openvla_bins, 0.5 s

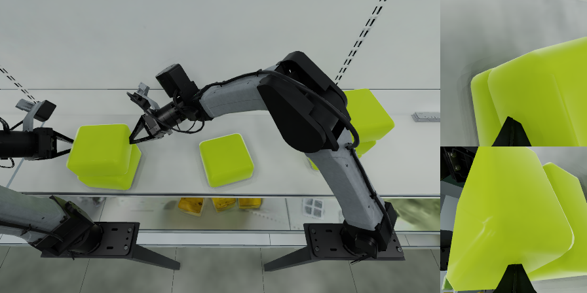R -226 -20 563, -85 52 5, 6 0 100, 0. L -366 -3 549, 58 2 82, 81 -8 -57, 0. Camera 565, -1 -53 -85

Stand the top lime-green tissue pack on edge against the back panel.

128 117 109 134 129 129 0 128 119 113 133 128 132 0
